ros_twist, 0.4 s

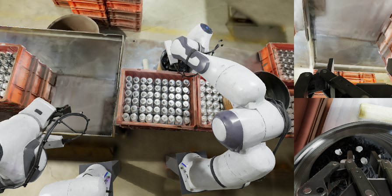R 620 -200 140, -3 35 -94, 99 15 3, 34. L 349 361 360, 48 1 -88, 1 100 2, 88. Camera 169 27 1027, 27 -8 -96, -10 -99 5

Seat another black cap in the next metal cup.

right_twist: {linear: {x: -0.002, y: -0.002, z: 0.003}, angular: {x: -0.01, y: 0.00, z: 0.00}}
right_gripper: {position: 0.034}
left_twist: {linear: {x: 0.000, y: 0.000, z: 0.000}, angular: {x: 0.00, y: 0.00, z: 0.00}}
left_gripper: {position: 0.088}
